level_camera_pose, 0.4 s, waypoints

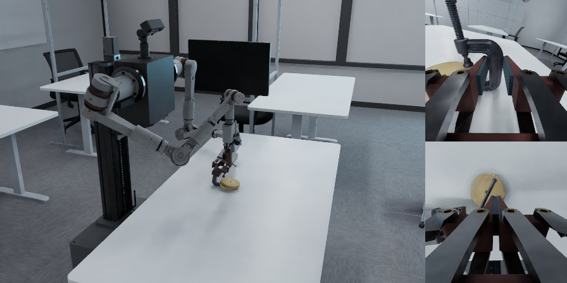R 76 728 1718, 1 100 0, -35 0 -94, 0. L 18 801 1767, -36 12 -92, -92 -20 33, 21. Camera 865, 0 34 94, 100 0 0
R519682679501600500465500406000 L505700692464512408408480533021

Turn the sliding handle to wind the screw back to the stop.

R522682684501600499466499406000 L505700692464512408408480534000
